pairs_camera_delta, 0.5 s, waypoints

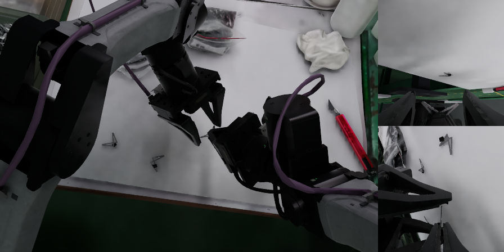R 43 16 705, -57 -25 78, 41 74 54, 2. L 27 6 722, 41 74 53, 71 -62 33, 44. Camera 720, 4 -41 -91

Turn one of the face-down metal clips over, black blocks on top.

R: position x=+1 y=+3 z=+1 rotation rx=+16.0 ry=+7.7 rz=-23.1 grip=-2 | L: position x=-23 y=-35 z=-14 rotation rx=+4.6 ry=-3.3 rz=+2.0 grip=-1
